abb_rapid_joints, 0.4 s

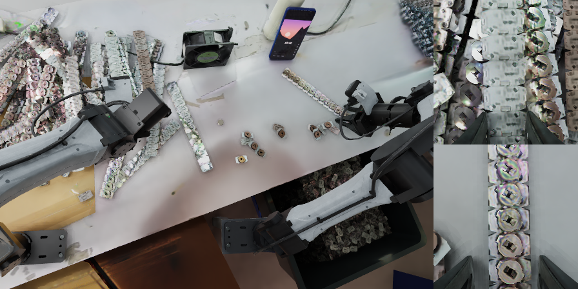R joints -51 130 95 -61 -28 -104, 314 -535 14, 29 38 -88, 79 -61 0, 49. L joints -49 102 61 -35 -24 -56, 284 55 50, 45 9 -89, 18 -98 -1, 30. Camera 73 -45 756, 20 -16 -97, -4 -99 16
T_ROB_R: MoveAbsJ [-50.6,130.3,94.6,-61.5,-27.8,-104.4], vmax, fine, tool0;
T_ROB_R: g_MoveTo 48.8;
T_ROB_L: MoveAbsJ [-48.9,101.9,60.9,-34.8,-23.8,-56.2], vmax, fine, tool0;
T_ROB_L: g_MoveTo 29.6;

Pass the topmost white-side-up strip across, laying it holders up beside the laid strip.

T_ROB_R: MoveAbsJ [-50.1,128.0,96.8,-67.9,-28.7,-102.9], vmax, fine, tool0;
T_ROB_R: g_MoveTo 62.9;
T_ROB_L: MoveAbsJ [-49.1,99.2,63.6,-39.3,-23.6,-56.4], vmax, fine, tool0;
T_ROB_L: g_MoveTo 0.2;
